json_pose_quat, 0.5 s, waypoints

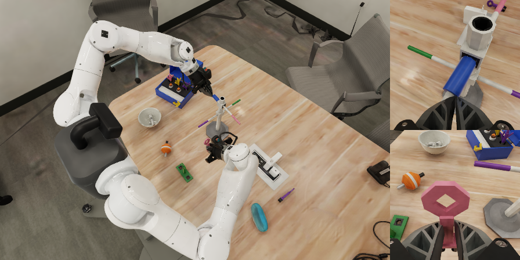R 385 -104 187, -3 73 -68, 99 11 8, 12. L 545 86 257, 27 -58 -77, -90 -43 1, 0. Camera 44 -447 1146, 31 41 -86, 79 -61 0
{"right": {"position": [0.385, -0.104, 0.187], "rotation": [0.272, -0.601, -0.694, -0.291], "gripper": 0.012}, "left": {"position": [0.545, 0.086, 0.257], "rotation": [0.185, 0.795, -0.502, 0.286], "gripper": 0.000}}

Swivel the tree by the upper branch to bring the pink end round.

{"right": {"position": [0.385, -0.104, 0.188], "rotation": [0.272, -0.600, -0.694, -0.291], "gripper": 0.000}, "left": {"position": [0.590, 0.077, 0.257], "rotation": [0.214, 0.735, -0.585, 0.266], "gripper": 0.001}}
